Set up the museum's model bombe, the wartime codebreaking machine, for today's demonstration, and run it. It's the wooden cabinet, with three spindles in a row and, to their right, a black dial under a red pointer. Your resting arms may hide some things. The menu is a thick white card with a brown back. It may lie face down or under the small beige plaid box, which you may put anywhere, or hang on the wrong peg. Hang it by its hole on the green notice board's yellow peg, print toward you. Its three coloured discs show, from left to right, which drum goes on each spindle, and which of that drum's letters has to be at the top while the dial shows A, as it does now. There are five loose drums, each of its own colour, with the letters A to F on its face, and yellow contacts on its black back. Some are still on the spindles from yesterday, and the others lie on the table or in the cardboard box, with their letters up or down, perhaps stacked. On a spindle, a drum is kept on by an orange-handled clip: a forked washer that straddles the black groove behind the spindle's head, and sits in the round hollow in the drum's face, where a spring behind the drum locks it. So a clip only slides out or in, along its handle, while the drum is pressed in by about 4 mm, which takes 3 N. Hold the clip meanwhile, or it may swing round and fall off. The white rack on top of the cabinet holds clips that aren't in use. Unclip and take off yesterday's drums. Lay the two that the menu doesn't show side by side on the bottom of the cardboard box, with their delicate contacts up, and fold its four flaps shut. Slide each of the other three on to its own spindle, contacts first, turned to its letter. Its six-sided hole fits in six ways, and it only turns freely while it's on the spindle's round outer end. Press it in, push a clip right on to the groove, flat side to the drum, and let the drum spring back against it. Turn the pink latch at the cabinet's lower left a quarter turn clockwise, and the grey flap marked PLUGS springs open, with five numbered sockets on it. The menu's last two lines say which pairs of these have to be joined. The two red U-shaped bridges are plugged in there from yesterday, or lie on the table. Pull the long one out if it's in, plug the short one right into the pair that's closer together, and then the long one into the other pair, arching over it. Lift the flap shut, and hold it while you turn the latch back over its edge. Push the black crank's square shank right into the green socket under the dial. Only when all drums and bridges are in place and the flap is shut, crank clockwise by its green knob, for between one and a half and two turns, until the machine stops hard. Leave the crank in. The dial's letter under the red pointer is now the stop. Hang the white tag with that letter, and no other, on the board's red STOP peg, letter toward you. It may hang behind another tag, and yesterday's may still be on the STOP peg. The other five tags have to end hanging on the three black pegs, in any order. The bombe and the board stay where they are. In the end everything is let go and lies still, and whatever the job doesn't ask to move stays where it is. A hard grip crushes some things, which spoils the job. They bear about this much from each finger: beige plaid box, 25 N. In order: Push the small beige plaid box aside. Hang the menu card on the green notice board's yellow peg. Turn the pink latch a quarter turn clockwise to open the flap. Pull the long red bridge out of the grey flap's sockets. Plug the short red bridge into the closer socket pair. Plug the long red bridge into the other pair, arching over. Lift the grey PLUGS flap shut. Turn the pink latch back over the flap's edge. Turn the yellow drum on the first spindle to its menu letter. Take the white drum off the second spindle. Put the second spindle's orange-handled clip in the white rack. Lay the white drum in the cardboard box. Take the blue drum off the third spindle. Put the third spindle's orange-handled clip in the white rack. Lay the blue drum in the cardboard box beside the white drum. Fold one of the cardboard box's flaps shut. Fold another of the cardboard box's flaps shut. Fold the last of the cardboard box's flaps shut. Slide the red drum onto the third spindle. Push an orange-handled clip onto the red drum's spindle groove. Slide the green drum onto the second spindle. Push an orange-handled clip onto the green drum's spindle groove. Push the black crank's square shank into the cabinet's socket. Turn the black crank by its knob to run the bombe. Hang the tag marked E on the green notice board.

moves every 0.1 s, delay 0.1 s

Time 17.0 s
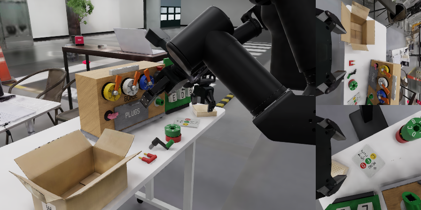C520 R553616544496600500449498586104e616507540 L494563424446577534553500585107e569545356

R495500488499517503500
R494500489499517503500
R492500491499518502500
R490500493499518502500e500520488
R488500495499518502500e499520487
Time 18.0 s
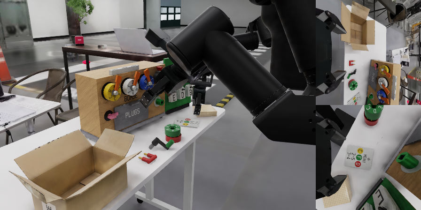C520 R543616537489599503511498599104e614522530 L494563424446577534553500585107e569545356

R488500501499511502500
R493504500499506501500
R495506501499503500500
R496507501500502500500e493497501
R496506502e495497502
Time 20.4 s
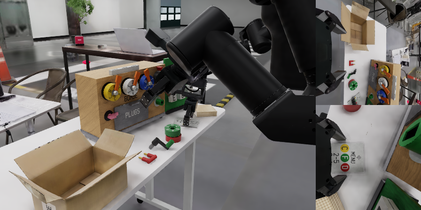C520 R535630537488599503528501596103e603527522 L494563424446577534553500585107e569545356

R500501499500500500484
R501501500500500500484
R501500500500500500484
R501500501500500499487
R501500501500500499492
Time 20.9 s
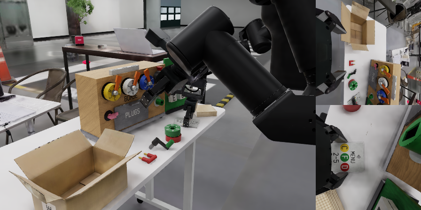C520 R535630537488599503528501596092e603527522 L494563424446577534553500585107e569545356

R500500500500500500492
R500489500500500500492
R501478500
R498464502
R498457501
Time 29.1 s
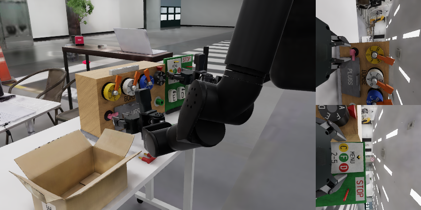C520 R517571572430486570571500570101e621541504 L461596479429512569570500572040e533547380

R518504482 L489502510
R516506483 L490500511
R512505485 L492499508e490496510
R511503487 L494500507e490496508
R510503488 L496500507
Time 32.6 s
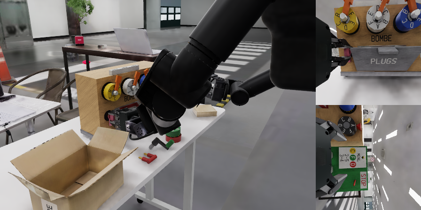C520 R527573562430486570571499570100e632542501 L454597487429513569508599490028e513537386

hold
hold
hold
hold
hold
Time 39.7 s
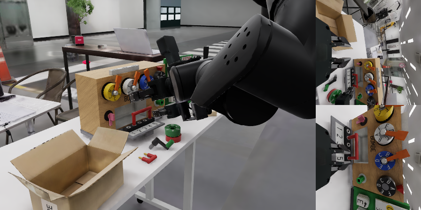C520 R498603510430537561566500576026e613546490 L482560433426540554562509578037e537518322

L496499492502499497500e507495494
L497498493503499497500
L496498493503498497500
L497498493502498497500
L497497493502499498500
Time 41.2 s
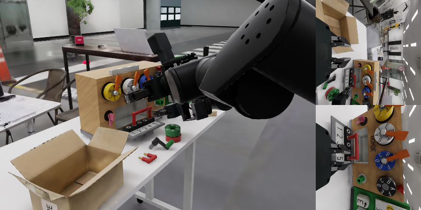C520 R498603510430537561565499576026e611545494 L480559428427542554559500580037e540513318

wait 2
R494503507
R488506512499500499500
R486505511
R488503509
R490503507
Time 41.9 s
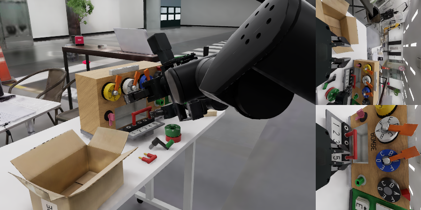C520 R495606514430538560565499576026e607544493 L480559428427542554559500581037e540513318

R491502507
R493501506
R495501504
R495501503e492497504
R494501503e490496504
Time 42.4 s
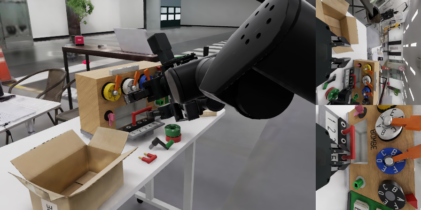C520 R492607517430538561566499576026e603544493 L480559428427542554559500581037e540513318

R493501504
R495501503
R497500499
R498500499
R498500498499500500474
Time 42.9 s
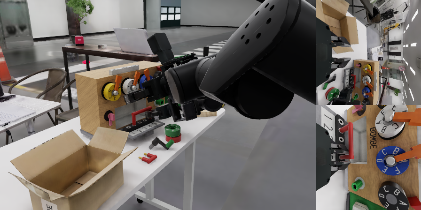C520 R490608519430538561565499576026e600543493 L480559428427542554559500581037e540513318

R498499499499500500474
R499499499500500501486
R499499500500500501487
R499500500500500500487
R499500500500500500487
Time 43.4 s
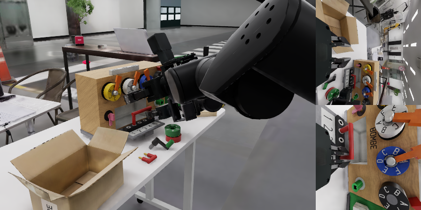C520 R490608518430538561565500576014e600543493 L480559428427542554559500581037e540513318

hold
hold
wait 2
R500494500 L501505503496506503521
R500490500 L503509505491512506521
R499487500 L503512505489514507515
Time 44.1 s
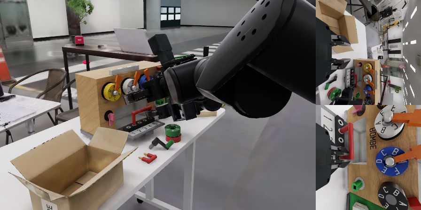C520 R490607518430538561566499576014e600543494 L480560428429542556564505577048e538512318

R499487500 L503511506490514507505
R500486500 L503511506489514508500
R501486500 L503511506489514508500
R507489497 L503511506490514508500
R512490492 L503511506490514508500
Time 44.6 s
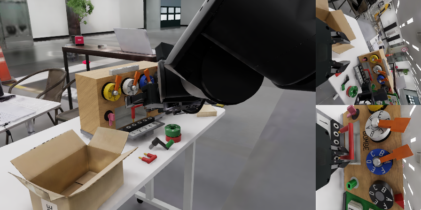C520 R489600518430538561566500576014e604542498 L482566431439545565579528555058e528506319

R520495484e517500509 L503511505489514507500
R525499479e520501507 L502510506489514507500
R516502485 L502510506490514508500
R507503494 L502510506490514508500
R503501500 L502510506490514508500
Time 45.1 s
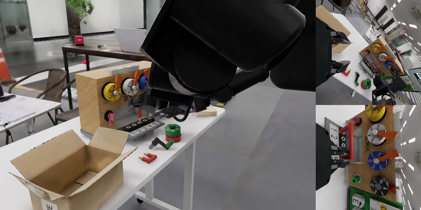C520 R496597512430538560565500576014e610542501 L484572434451551570585546525058e520503321

R503501500 L502509507490514508500
R503502500 L502510506490513508500
R502502500 L502509506490513508500
R502502500 L502510506490514507500
R501501501 L501509507491514507500
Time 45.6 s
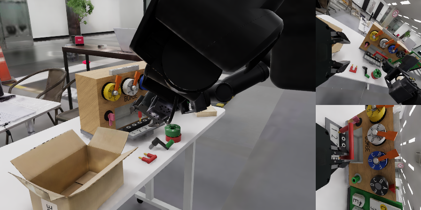C520 R497597512430538560565500576014e610542501 L487578437462559571580560493058e516504324

R501501501 L501510506490513508500
L502510507490513508500
L503509508491513507500
L501509507491513508500
L502510507491514508500
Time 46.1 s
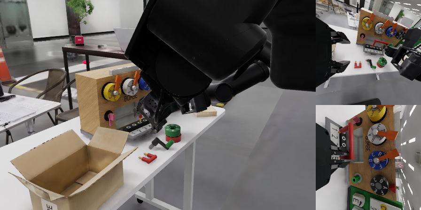C520 R497597512430538561565500576014e610542501 L488584439471568567565565462058e514508327

L503510508491514507500
L502510507490513507500
L502509508490513507500
L502509509491514507500
L502509508491514508500
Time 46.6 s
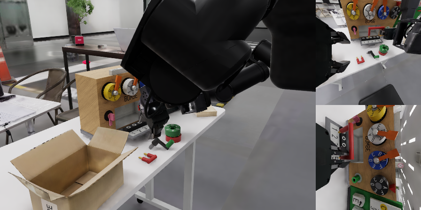C520 R497597512430538561565500576014e610542501 L490591442479578559543562434058e512512332

Re498498505 L502509507491514508500
Re497498505 L503509509491514507500
L501509509491513507500
L502509509491513507500
L502509508491514508500
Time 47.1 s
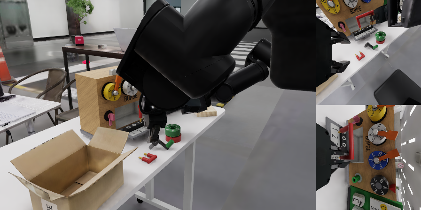C520 R497597512430538561565500576014e610542502 L492597444482585549516552416058e509516338

L502509509491514508500
L502509509491514507500
L502509509491514507500
L501509508491514508500
L503509509491514508500
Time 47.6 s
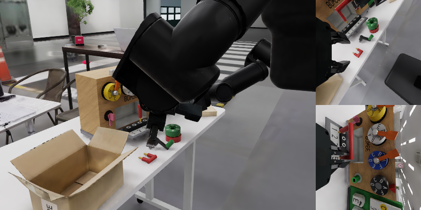C520 R497597512430538561565500576014e610542502 L494602446481591537487535407058e506521346

L503509509490514507500
L503509510490514507500
L501509510491514508500
L502509510491514507500
L502510509491514507500
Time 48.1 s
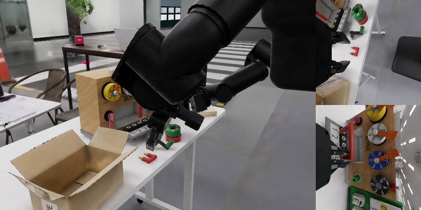C520 R497597512430538561565500576014e610542502 L495608449477594524459513410058e504524357

L501510510491514507500
L500511508495508504500
L497509507499503502500
L498509503
L499507504
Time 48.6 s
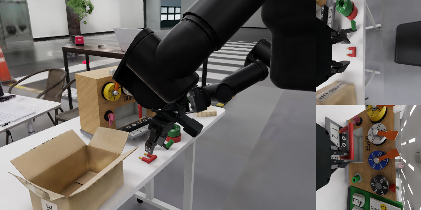C520 R497597512430538561565500576014e610542502 L495614451473595518446500416058e502527365

L499506504
L498506504500501501500
L498507504
L499506504
L500502503
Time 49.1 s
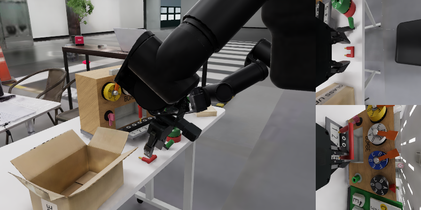C520 R497597512430538561565500576014e610542502 L494618452473595517445500416058e503528367

Re498498504 L500500502
Re498498504 L500499502
L500499502
L500499502
L500499502
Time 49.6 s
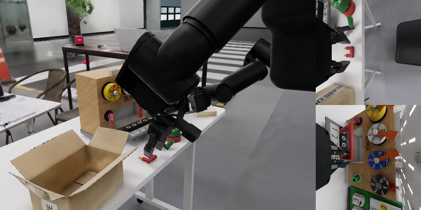C520 R497597512430538561565500576014e609541503 L494618452472594518445500416058e503528368

L500499502
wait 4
L498508502
L496516504500501500500
L496516501
L496511501
L497509501
L497509501
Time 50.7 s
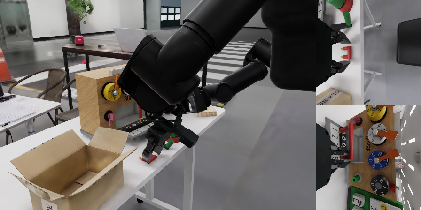C520 R497597512430538561565500576014e609541503 L493624454473594518444500417058e504530371

L498506500
L498502499
L499500499499500500474
L499501499499500500474
L499501499500499500482
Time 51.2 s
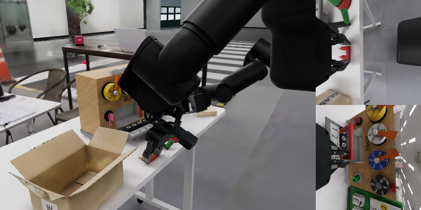C520 R497597512430538561565500576014e609541503 L492625454473594518444500417048e504530372

L500501499500499500487
L500501498500500500487
L500501498500500500487
L500494499
L500487499
L500476501
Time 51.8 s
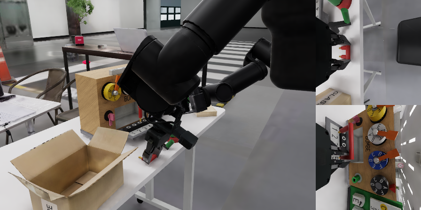C520 R497597512430538561565500576014e609541503 L492624454473595518444499417046e504530372

L498468502
L497478504
L497491504
L499498501
L499498501
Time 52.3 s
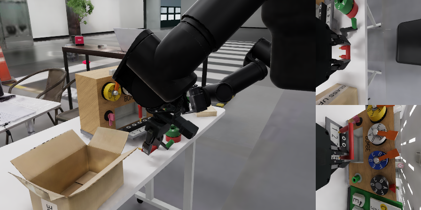C520 R497597512430538561565500576014e610541503 L492616454473595518444500417046e502527369

L499498501
L500498502
L499499501
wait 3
R512494506 L500497504503496497490
R524488512 L499493507505492495490
R531486515 L499492507506491495490
R519491508 L500496503504495497490
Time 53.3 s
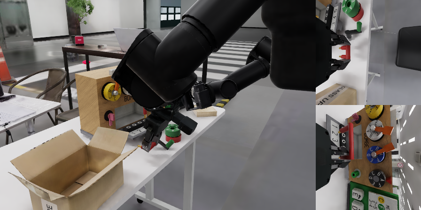C520 R503594515430538561566500575014e615539508 L492614456475595521451506413046e502527368

R518491508 L501497503504495497490
R524487511 L501495506506492495490
R530486516 L500494507507491495490
R518491510 L500497503504495497490
R518491509 L501498503504495496490
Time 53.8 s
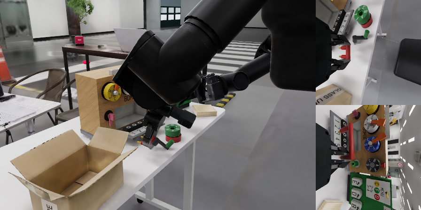C520 R515589521430538561565499576014e627534516 L491611459479594527462518409046e503528366

R524487512 L500496505506492495490
R530485517e532484512 L499494506506491495490
R518490510e521491505 L501497503503495497490
R518492510 L501498504504495497490
R524488513 L501496506506492495490
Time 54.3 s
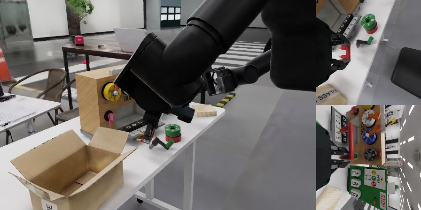C520 R525583527430538561566500575014e637528521 L491608462482593533474528408046e505528364

R530486518 L500495507507491494490
R517491509 L500498503504495497490
R500503505 L500497504505493496490
R489511505 L500494509509489493490
R491508505 L500494511510487492490
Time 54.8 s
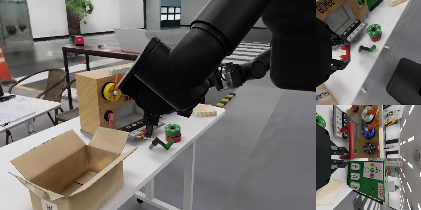C520 R533581533430538561565499576014e644522524 L490605466484590542490541409046e507530362

R496501502 L501495511510486492490
R498498500 L501494512510487492490
R498498500 L501495511510487491490
R498498500 L500495511510487491490
R498498500 L501495511510487492490
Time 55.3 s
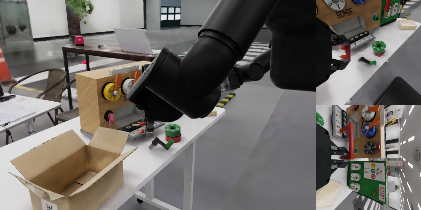C520 R532583534430538561566499575014e642524523 L489601472485582555519557420046e512534361

L501495511510486492490
L502497511510487491490
L501497511511487491490
L499498511510486492490
L500499510509486492490
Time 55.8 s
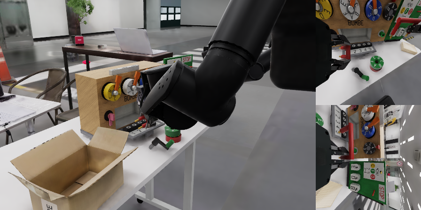C520 R531582534430538561566500576014e642524523 L487598479482573566545566440046e519538362

L501499511510487491490
L500499510510487491490
L499500510510486491490e525513509
L500501510510486491490e526513510
L501502510510486491490
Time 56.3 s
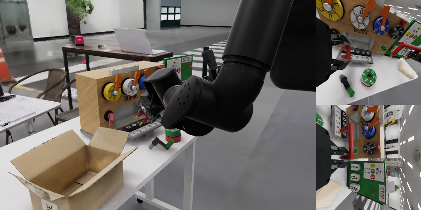C520 R531582534430538561565500576014e642524523 L486595485474562574567567467046e529544366

L500502510510487491490
L500502510510487491490
L499502510509487492490
L501503511509487491490
L500503511510486491490
